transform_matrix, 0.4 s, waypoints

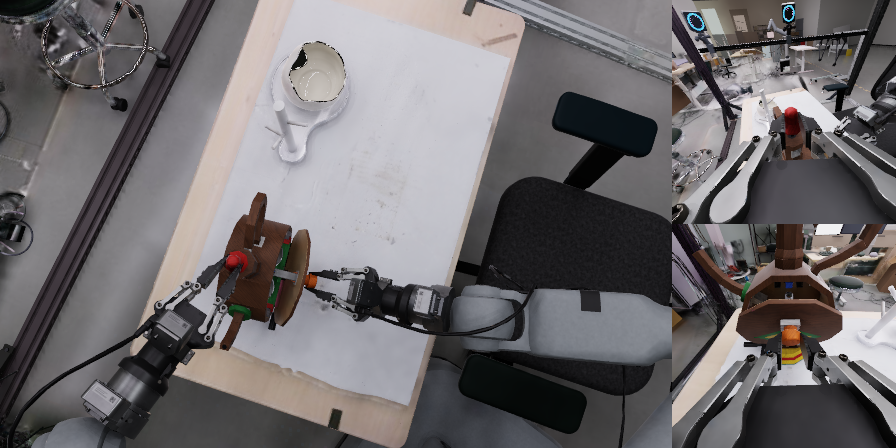R 438 -224 155, 82 37 -44, 42 -91 0, 26. L 535 -173 332, 9 -93 -35, -100 -9 -1, 18. Camera 399 -233 1037, 8 -11 -99, -78 -62 1
right matrix: 0.401 0.417 0.815 0.438 0.184 -0.909 0.374 -0.224 0.897 0.000 -0.442 0.155; gripper: 0.026
left matrix: 0.025 -0.996 0.089 0.535 -0.347 -0.092 -0.933 -0.173 0.937 -0.008 -0.348 0.332; gripper: 0.018

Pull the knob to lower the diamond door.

right matrix: 0.406 0.417 0.813 0.437 0.185 -0.909 0.374 -0.224 0.895 -0.001 -0.446 0.153; gripper: 0.022
left matrix: 0.024 -0.996 0.088 0.535 -0.346 -0.091 -0.934 -0.173 0.938 -0.008 -0.347 0.320; gripper: 0.013
